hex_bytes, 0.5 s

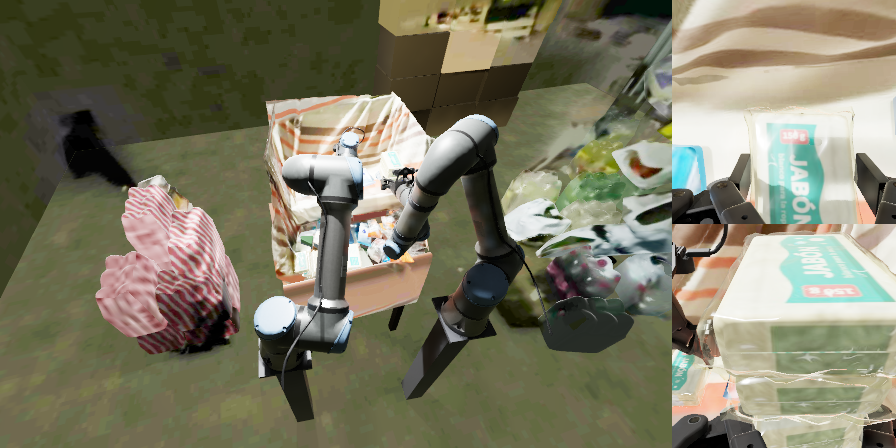R 241 854 1042, -17 33 93, 98 0 18, 58. L 34 974 1186, -8 93 36, 98 0 22, 73. Camera 1004, 0 74 67, 100 0 0

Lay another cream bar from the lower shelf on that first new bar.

80080080080080080099372B7744358027F77FC2A8
